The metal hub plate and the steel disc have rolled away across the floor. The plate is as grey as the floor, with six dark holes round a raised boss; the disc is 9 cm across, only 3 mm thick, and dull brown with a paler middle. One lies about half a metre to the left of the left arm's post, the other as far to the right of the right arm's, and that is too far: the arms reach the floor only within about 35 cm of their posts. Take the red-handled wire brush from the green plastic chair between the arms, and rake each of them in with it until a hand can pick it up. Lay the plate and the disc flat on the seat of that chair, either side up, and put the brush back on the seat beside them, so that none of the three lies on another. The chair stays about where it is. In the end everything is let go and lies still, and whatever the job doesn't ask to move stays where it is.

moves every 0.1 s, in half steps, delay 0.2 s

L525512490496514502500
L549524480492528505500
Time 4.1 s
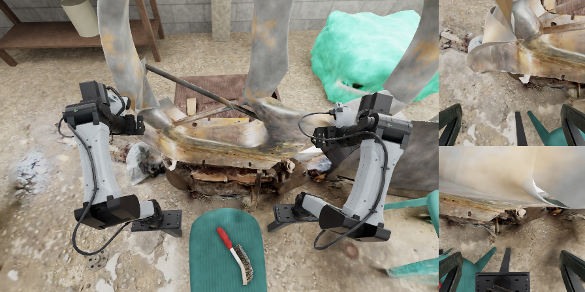C559 R596645347496587549600502503098 L417644356496588548600500508098

L566530469493540509500
L569526460495544510500
L566526454495546512500
L562530455495546514500
L556534451493548515500
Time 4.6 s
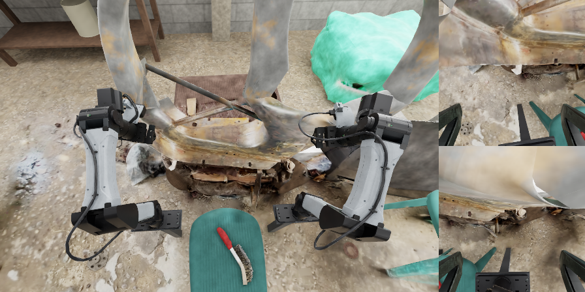C559 R596645347496587549600502503098 L428651351504590543599502487098

L552536450493548515500
L548536446493550515500
L546538444495550514500
L542540446495550512500
L542540450497550512500
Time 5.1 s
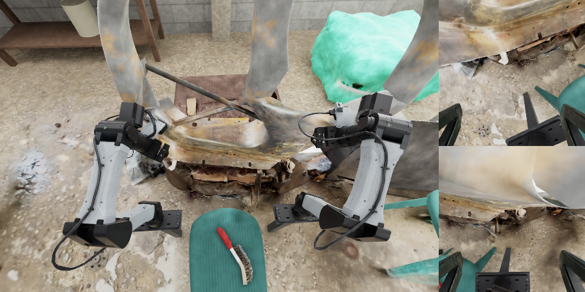C559 R596645347496587549600502503098 L441660341510593534589507455098

L543542460497552510500
L546542468499552508500
L550542478500552504500
L555544481500552500500
L561544483500552498500
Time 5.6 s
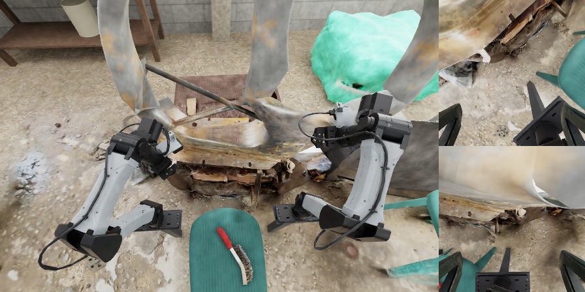C559 R596645347496587549600502503098 L450670331514596525568509427098

L569546482498552494500
L573544482497550490500
L575546482495548488500
L577544480493548487500
L578546477491546485500
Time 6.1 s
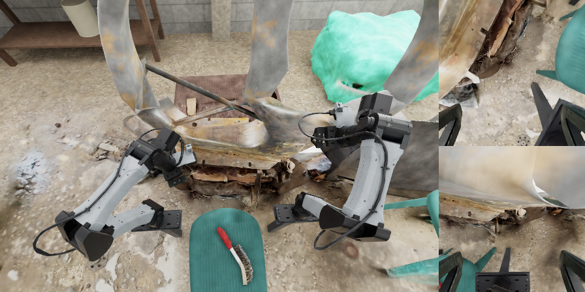C559 R596645347496587549600502503098 L462680328521596520540510409098

L580544475491544485500
L580542471491544483500
L578540470490542481500
L575540466490542481500
L575540462488540481500
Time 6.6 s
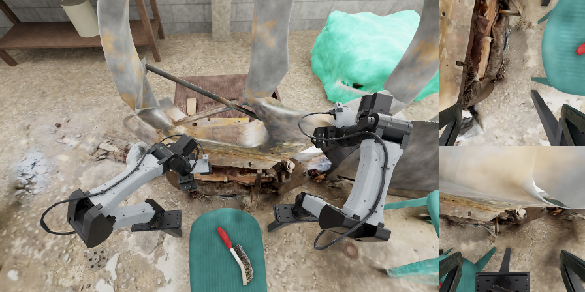C559 R596645347496587549600502503098 L477691325531595508514504401098

L577540458488540481500
L575540456486538479500
L572540452486538479500
L568540446486538479500
L565540442484538477500
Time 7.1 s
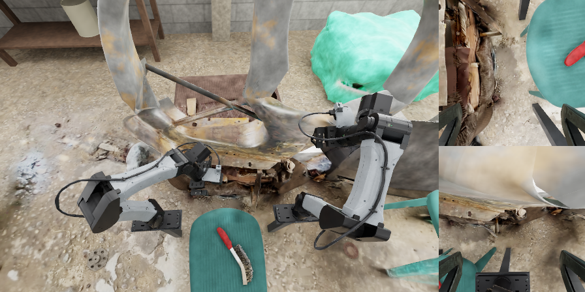C559 R596645347496587549600502503098 L492702319542591494487499401098

L561538439484538477500
L559538435482538477500
L554536429482538477500
L550538426480538478500
L544536420480540478500
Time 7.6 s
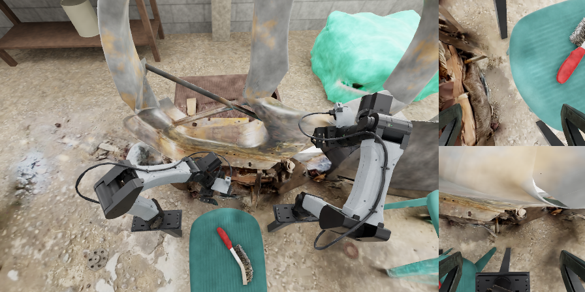C559 R596645347496587549600502503098 L504711311549585480467497406098

L537536417480540478500
L529532411480540476500
L523530410478540476500
L514530407478540478500
L510528405478540478500
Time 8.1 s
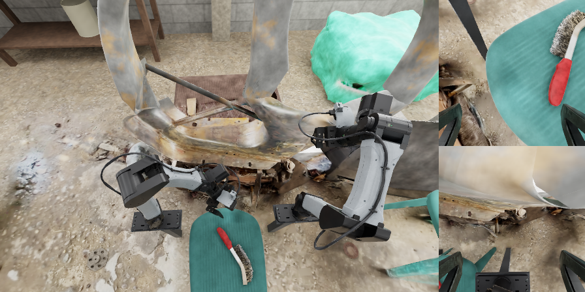C559 R596645347496587549600502503098 L512721297553575460444495417098

L500522408478538480500
L495516418478534482500
L492508430481530484500
L496500450483522487500
L494498456485518489500
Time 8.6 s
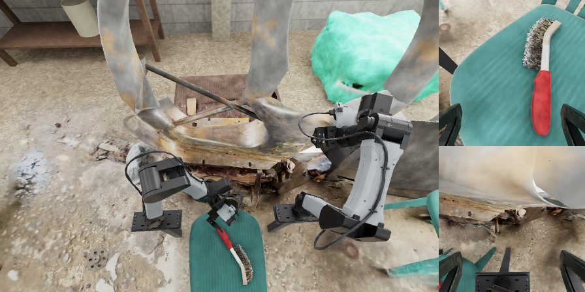C559 R596645347496587549600502503098 L513728283551565444428496430098

L495496460487516489500
L491498461487516491500
L493498464489516491500
L493498466489514491500
L493498468489514491500
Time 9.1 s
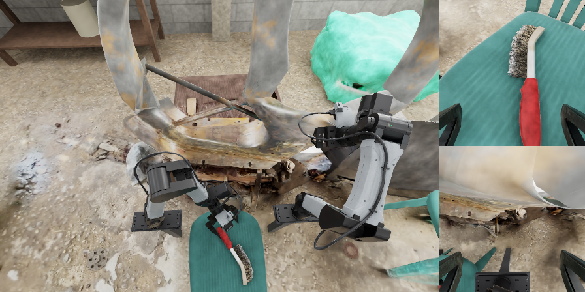C559 R596645347496587549600502503098 L512729277549560436422496437098

L493498468489514493500
L494496470489514493500
L496494474491512493500
L496492480491508493500
L499492484492506495500
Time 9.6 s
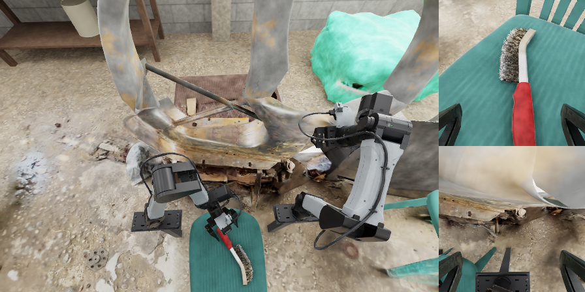C559 R596645347496587549600502503098 L511731273547557432419497441098

L497492486492506497500
L499492486492506497500
L499492488494506497500
L499494490494504497500
L502494494
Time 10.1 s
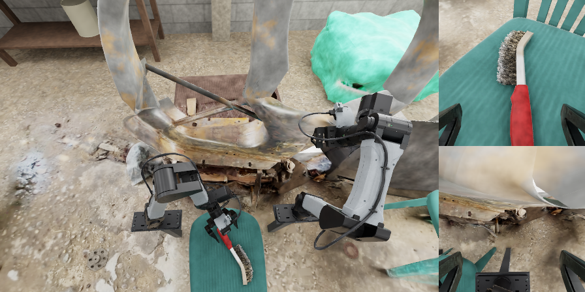C559 R596645347496587549600502503098 L510730272547556431418497442098

L500496496
hold
hold
hold
hold
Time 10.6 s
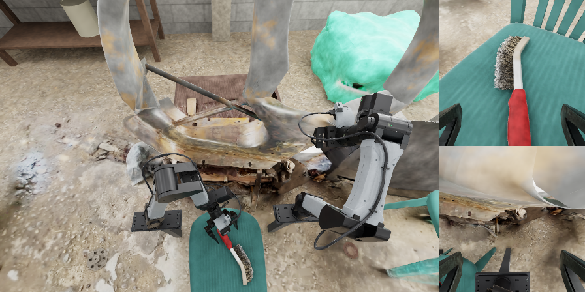C559 R596645347496587549600502503098 L510729271546553429417497444098

L496518496502498502464
L491536491502498502464
L485554491500496506483
L482562495501494510500
L488564501501494510500
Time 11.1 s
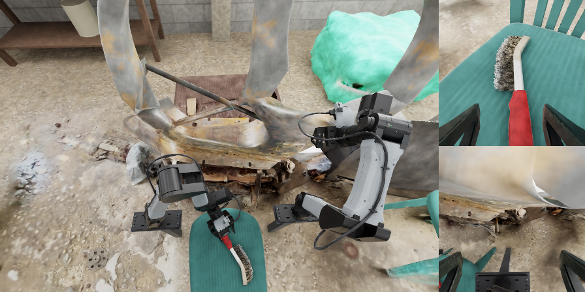C559 R596645347496587549600502503098 L510732270548552429417500445063

L492564503503494508500
L496550504503496508500
L502536506502496506500
L511520509
L515514511
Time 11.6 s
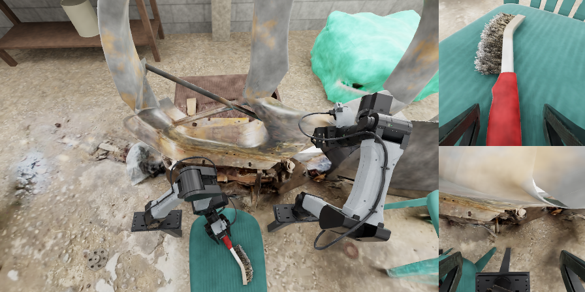C559 R596645347496587549600502503098 L506744268546553429417496444063

L517508511
L519506510504496500500
L519504510504496500460
L519504510504496500460
L517504511504496500460
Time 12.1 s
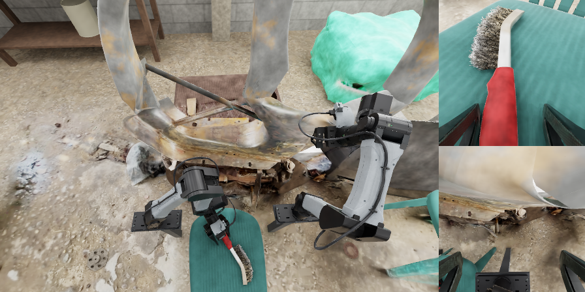C559 R596645347496587549600502503098 L506745268546553429417496444052

L513504509504496500470
L513504509504496500470
L511504507504498500470
L509484507
L504464506
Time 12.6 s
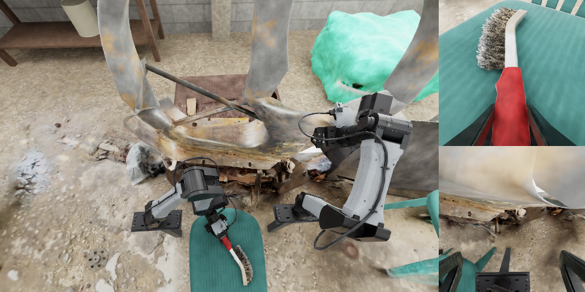C559 R596645347496587549600502503098 L507745269546553429418496443031

L504424506
L504392504503500494490
L502408498501502490490
L497446492497502490490
L483484489494504498490
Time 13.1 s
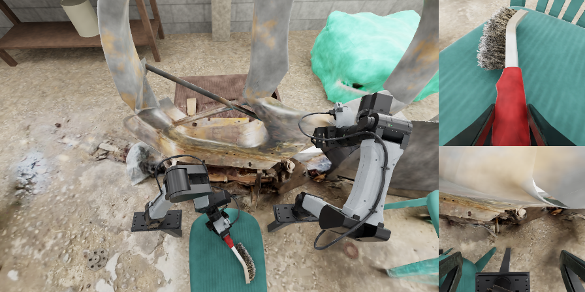C559 R596645347496587549600502503098 L510735271547557432419496441031

L477492486494504502490
L479490486494504500490
L481490488494504500490
L487488489494504498490
L495486490494504497490
